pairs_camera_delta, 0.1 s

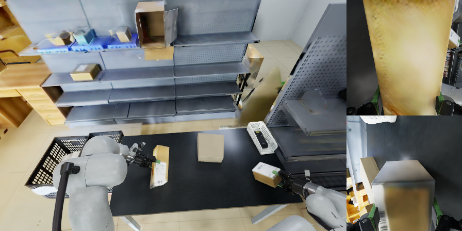R 632 385 996, -43 -5 90, 37 90 23, 79. L -111 332 1092, 87 36 34, 49 -58 -65, 76. Camera 1103, -4 -69 -72

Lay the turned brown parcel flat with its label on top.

R: position x=+3 y=+5 z=+1 rotation rx=+10.9 ry=-6.8 rz=+4.3 grip=-39 | L: position x=-15 y=+16 z=+5 rotation rx=-1.0 ry=+0.3 rz=-8.5 grip=-41
